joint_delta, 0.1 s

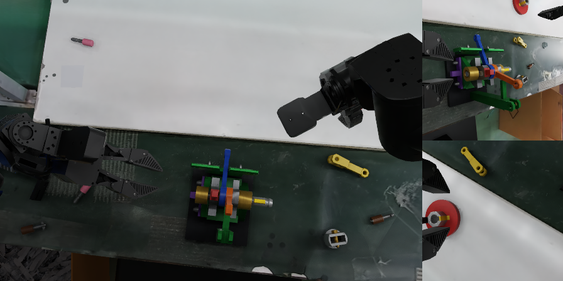R joints -128 -41 139 -120 -24 35 58, 447 -214 114, 12 -17 -98, 85 53 1, 52. L joints 0 79 -10 -138 37 28 -56, 267 125 134, -8 -71 -70, -99 11 0, 28. Camera 203 9 893, 18 2 -98, 9 -100 0

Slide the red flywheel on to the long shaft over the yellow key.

R502502523548540437511501 L500500500500500500500501
